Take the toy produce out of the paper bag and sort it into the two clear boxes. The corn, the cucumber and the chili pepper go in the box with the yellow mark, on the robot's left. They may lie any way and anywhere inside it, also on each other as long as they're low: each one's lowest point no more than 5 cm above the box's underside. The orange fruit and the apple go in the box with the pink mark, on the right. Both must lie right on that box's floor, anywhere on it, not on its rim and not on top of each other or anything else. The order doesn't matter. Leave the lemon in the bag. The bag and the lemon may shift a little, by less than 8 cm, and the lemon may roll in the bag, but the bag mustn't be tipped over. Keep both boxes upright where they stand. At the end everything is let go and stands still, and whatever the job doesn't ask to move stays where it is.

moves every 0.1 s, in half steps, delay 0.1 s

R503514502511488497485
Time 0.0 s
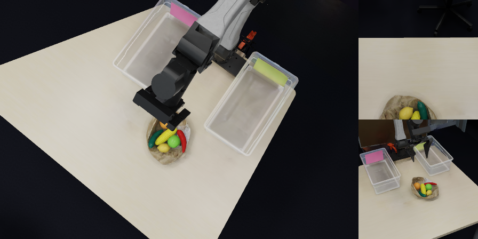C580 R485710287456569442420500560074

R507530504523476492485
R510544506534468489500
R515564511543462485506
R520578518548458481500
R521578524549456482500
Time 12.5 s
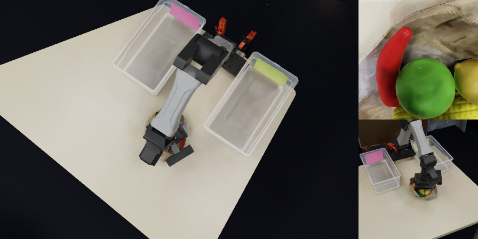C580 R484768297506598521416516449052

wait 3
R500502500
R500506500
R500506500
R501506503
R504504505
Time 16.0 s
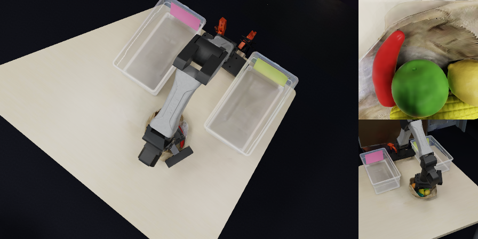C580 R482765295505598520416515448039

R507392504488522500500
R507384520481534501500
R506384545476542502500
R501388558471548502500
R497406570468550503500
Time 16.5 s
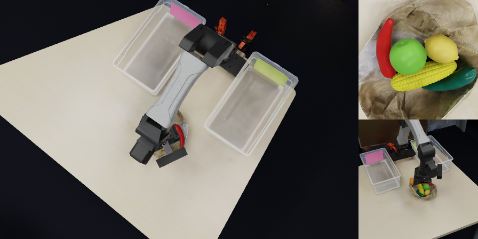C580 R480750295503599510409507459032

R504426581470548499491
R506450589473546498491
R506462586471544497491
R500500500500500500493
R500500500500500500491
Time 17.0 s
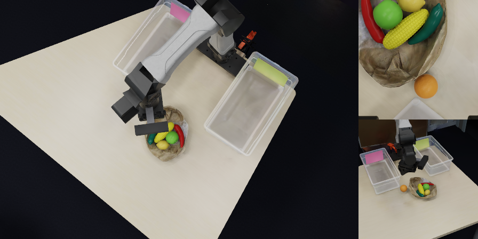C580 R476739312501600495401500488012

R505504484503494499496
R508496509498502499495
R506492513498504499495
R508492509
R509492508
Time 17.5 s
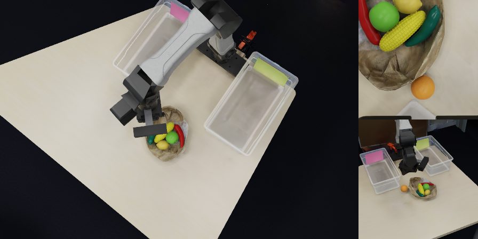C580 R475740310501600496401501486000

R509492508
R507496508503514495540
R503500511508528491540
R499504509511540488540
R494510503512548486529
R491516499515550486511
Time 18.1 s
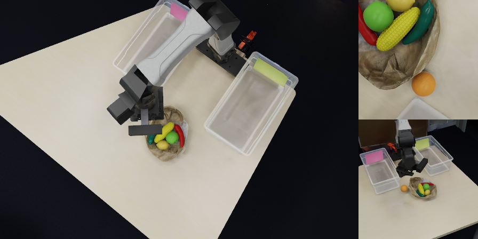C580 R474740311503600498400503500052

R495518501515552486507
R495516501515552486500
R495514501515552486500
R496514500516552484500
R497516501516552484500
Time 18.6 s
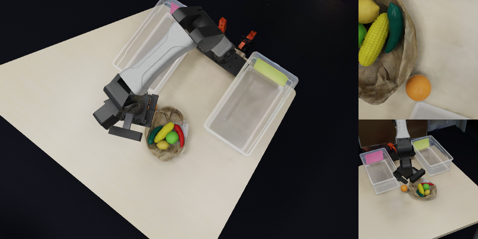C580 R471744310509600503404508527059

R501516503516552484500
R502516504519552483500
R506510501514538487500
R505512499512538486500
R509512501513538485500
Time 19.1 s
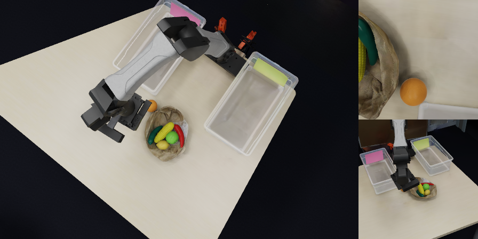C580 R469747310516598507416510553059

R505512499511534485500
R507516500511538485500
R513516498512540484500
R510512494508534486500
R510510494506524490500
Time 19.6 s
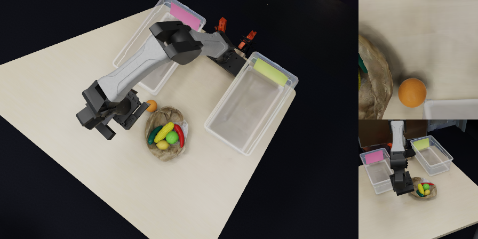C580 R469749310522597509429510569059

R510504494503514490500
R510502494502508492500
R508502493502506492500
R506504494502506492500
R506504494501504494500
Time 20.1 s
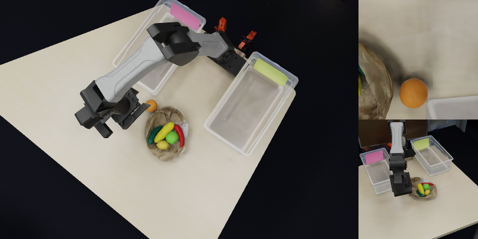C580 R469749310525596509434510574059

R506502497
R504500500
hold
hold
hold
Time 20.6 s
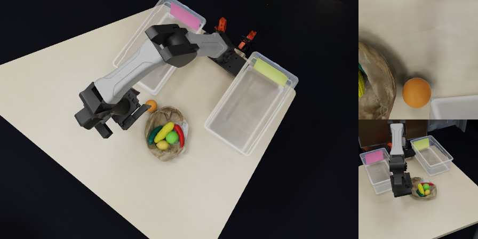C580 R470750310527596510435511575059

hold
R497522494499498502500
R495544488498498503500
R500560493
R505570496
R509566496
R506562494498498503500
R505556491497498505500
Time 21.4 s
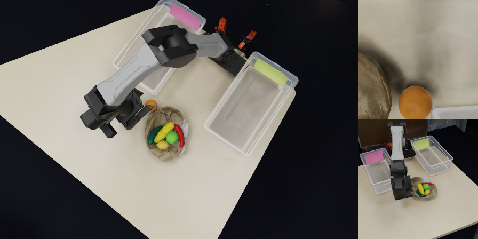C580 R472757311530595511436511576059

R507554492
R507544492
R503540490
R499538490496498507500
R502538492497498505500
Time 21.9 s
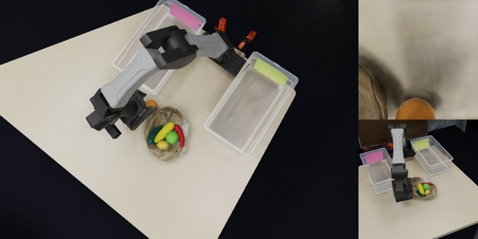C580 R474764311529595511436511576059

R504534493
R504534493
R504534493
R506536494
R506534494
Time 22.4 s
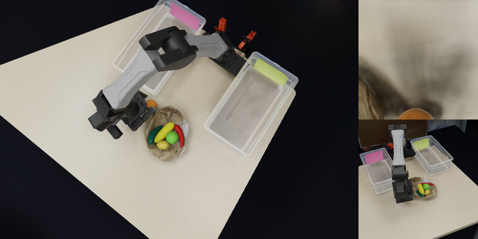C580 R475767312529595511436511576059

R507534495
R505530496
R501528494
R501526494
R501526494
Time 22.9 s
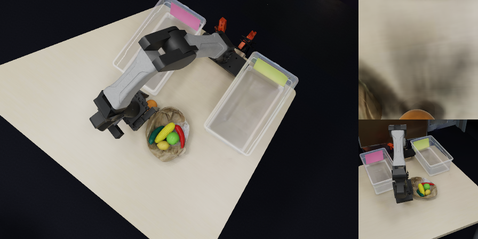C580 R476768312530595511436512576059

R501526494
R499524495
R499522495
R499522495
R492518498498498503495
R487512502498498503495
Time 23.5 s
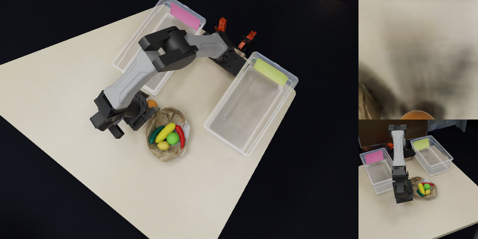C580 R476768312530595511436512576057

R489516503
R491514504
R492514502
R492512502
R494512503
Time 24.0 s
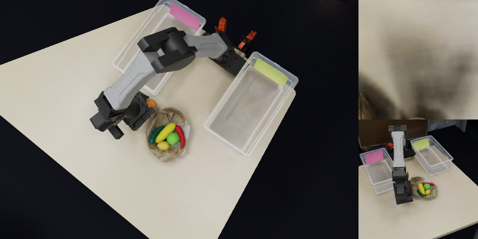C580 R475770311530595510436512576053

R494512503
R494510503
R494510503
R495510504
R496508502
R496504502
R496500502
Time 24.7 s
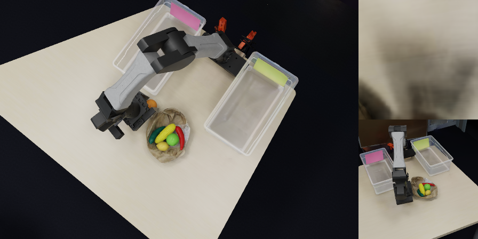C580 R475772311528595510435512575053

R498498503
R500496504
R501496503
R501496503
R501496503
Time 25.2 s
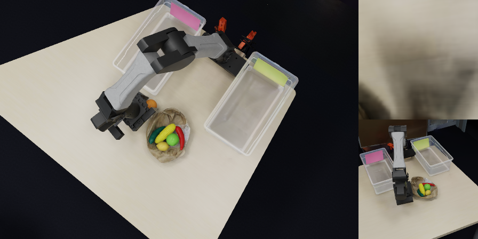C580 R475772311528596509435512575053

R502496501
R502496501
R502496501
R502496501
R502496501
R502496501
R502496501
R502496501
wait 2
R500496500500500500495
R500498500500500500495
R498498499500500500491
R498498499499500502491
R498498499499500502491
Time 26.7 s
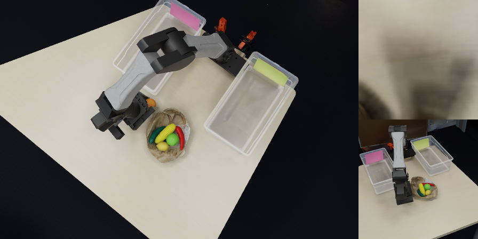C580 R475771312529595510435512575042

R498498499499500502491
R498498499499500502495
R498498499499500502495
R498498499499500502495
R498498499499500502505
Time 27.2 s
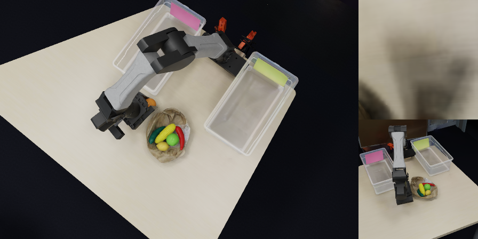C580 R475771312529595510435512575040

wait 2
R499474502501500498500
R499450506506500494500
R484424500503502499500
R464406491499506509500
R463406492500518516500
R471408497501530522500
R485412503503540523500
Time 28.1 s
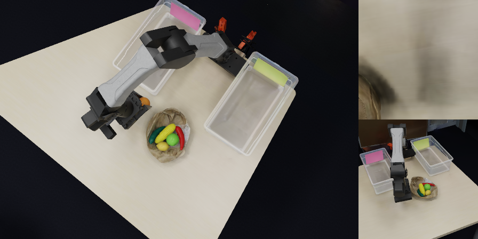C580 R470759310524597508438509578040

R488416505504546525500
R489420507503550527500
R487422511503550532500
R491430527503552532500
R498442540501552531500
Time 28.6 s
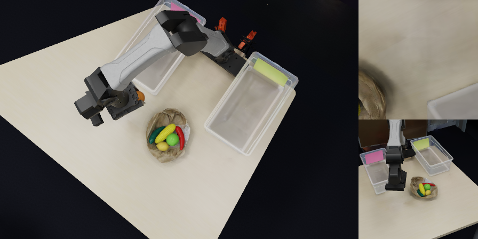C580 R467744312508600504459500591040

R502466552502552529500
R499482557502552529500
R494498554500552532500
R490506554499550534500
R487514550499550538500
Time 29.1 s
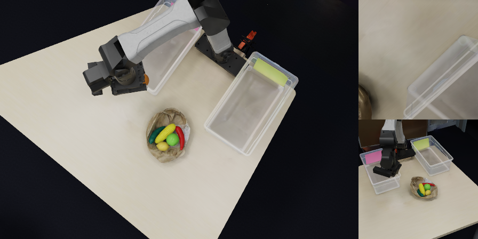C580 R472739324497600506485493599040

R484518548499550538500
R480524546498550540500
R479528545498550540500
R477534544498550540500
R476536542498548540500
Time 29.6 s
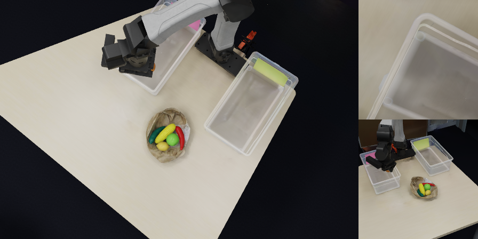C580 R476744337481597512518491598040

R470540536497548542500
R468540532496548544500
R468552528495544541500
R468558523495540536500
R467542513495530529500
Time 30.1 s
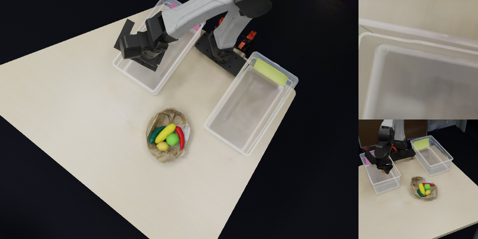C580 R478756346469593520544495590040

R469538505495520520500
R470532499495512516500
R481536501497508510500
R492540502498506503500
R495540501
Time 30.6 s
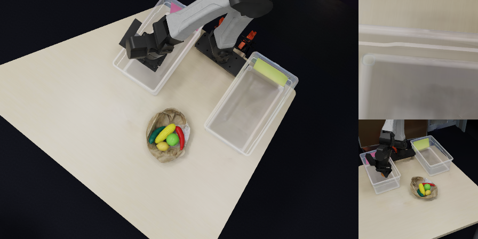C580 R477762347465591521549499587040

R493530500
R489526498
R488526497
R489528498
R492530498
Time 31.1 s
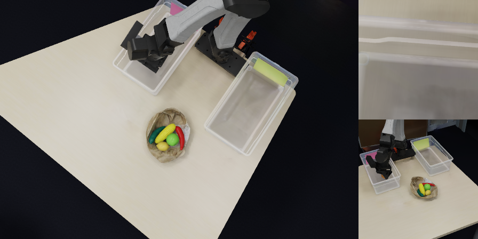C580 R477766347465591521549499587040

R492530498
R489524498
R491518499
R492512498
R492510498
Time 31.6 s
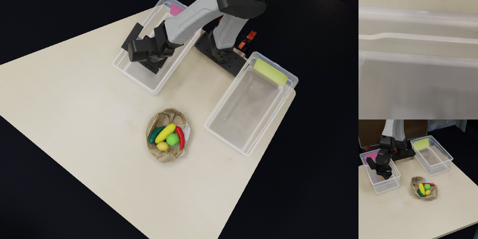C580 R477768347465591521550499587040

R494512499
R497512498
R497510498
R498506499
hold
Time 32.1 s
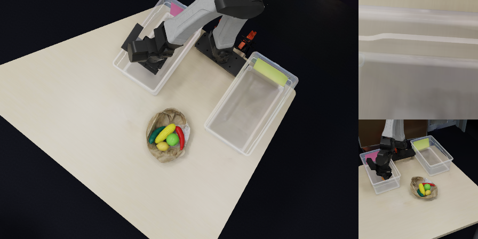C580 R476770347465591521551499586040

hold
hold
hold
hold
R502500501501500498519
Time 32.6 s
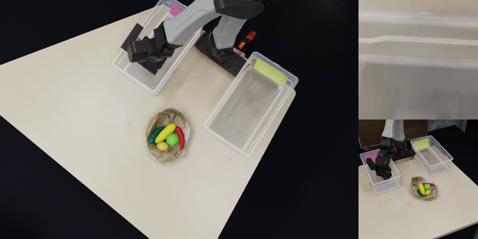C580 R476770347464591521551500586040

R502500501501500498519
R502500501501500498513
hold
hold
hold
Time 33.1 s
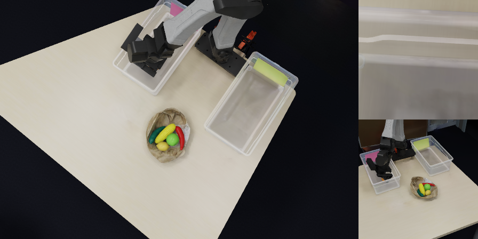C580 R476770347465591521551500586058

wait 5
R514480504501500494500
R528464507503500488500
R521428500501500491500
R503396495497498501500
R496384486497486505500
R504392481498472503500
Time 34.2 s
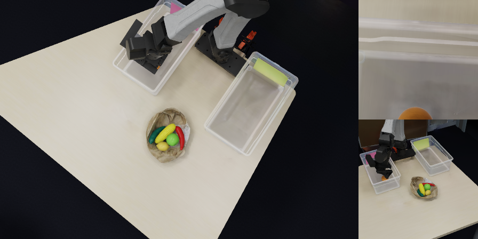C580 R477761347468592522551497586058

R522412474499458497500
R533424463499448495500
R534432448499442495500
R531436437497440498500
R532446428496440500500
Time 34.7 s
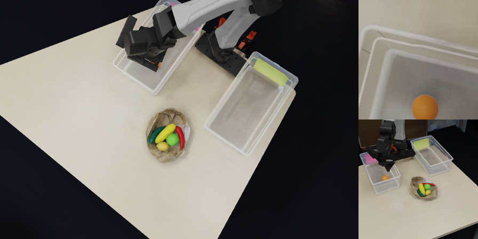C580 R478745343462591516533497595058

R533456422496440500500
R535468419496442500500
R534476416495442501500
R532484417495444501500
R530488416495444501500
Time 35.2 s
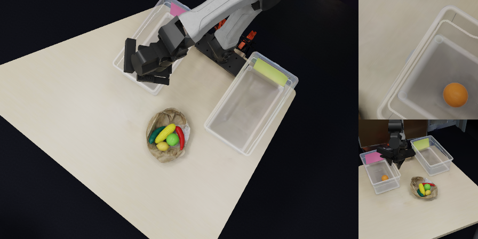C580 R484740327460592501495497600058

R528494415494444503500
R524500410492444502500
R521508408491444504500
R515514405489444503500
R515518405488444505500
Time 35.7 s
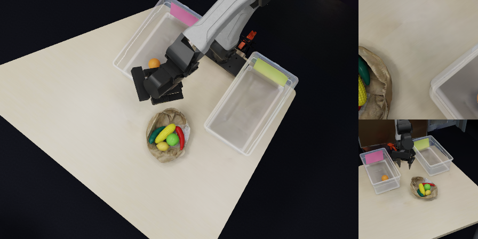C580 R490742315463592491467496594058

R516520412489446503500
R510514430489458503500
R511516441492462502500
R511518449492464502500
R512520451495464501500
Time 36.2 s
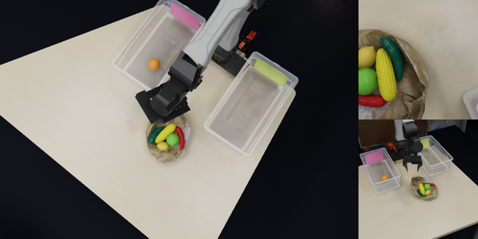C580 R493746304467592481446498584058

R512518456495468501500
R510516467496474500500
R508512470493478500500
R508514470493478500500
R508516470493478500500
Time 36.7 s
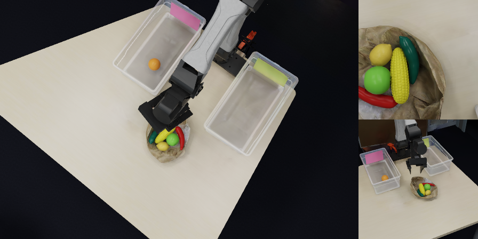C580 R494749300469592478436497577058

R511520469494476499500
R510518471494476499500
R509514475494480499500
R509508480493484500500
R507506483494486499500
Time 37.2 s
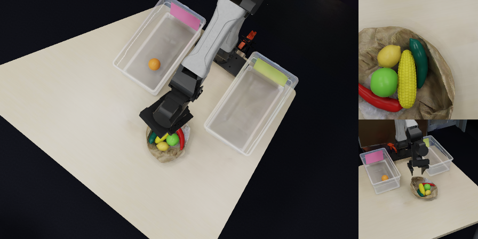C580 R494751297471592476432497573058

R509506484494488499500
R509506484494488499500
R507506488496490500500
R505502491497494501500
R501500494
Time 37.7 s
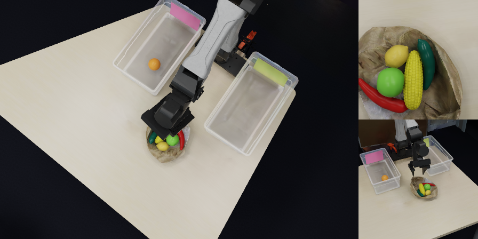C580 R495752296472592473428499570058

hold
hold
hold
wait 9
R497516489500506500495
R495532476497512501495
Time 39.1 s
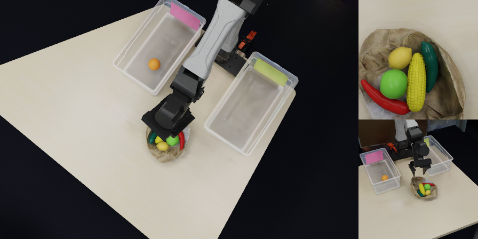C580 R495752295472592471427500569057

R492548470497518501491
R485552470497524501491
R476548474496522502491
R472542477496520502500
R475528483495516504500
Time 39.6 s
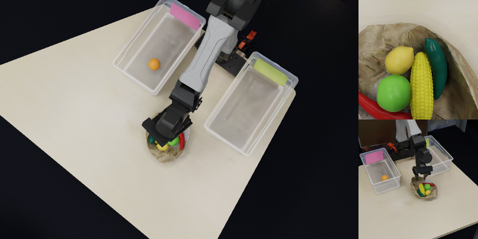C580 R496763292474593476432500574041

R476524486495512504500
R475520488495510504500
R476522489495508504500
R478520490497508505500
R481514494497508505500
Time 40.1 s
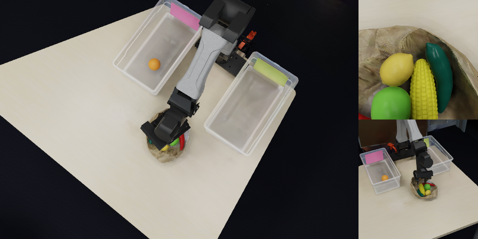C580 R495767290473593476434500575041

R479518493498508503500
R479522493498506503500
R477528492498506503500
R477530492498506503500
R477528492498506503500
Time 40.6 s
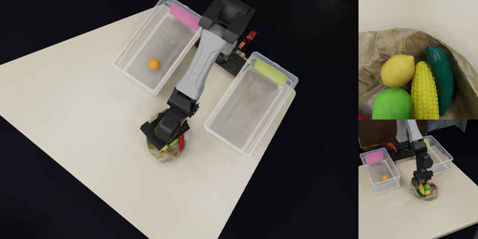C580 R494768289472593475434500575041

R481528494499506502500
R481528494499506502500
R481528494499506502500
R481528494499506502500
R482528494499506502500
R482528494499506502500
R482528494499506502500
R488500500499506502495
R494472506499506502495
R493472508501506503500
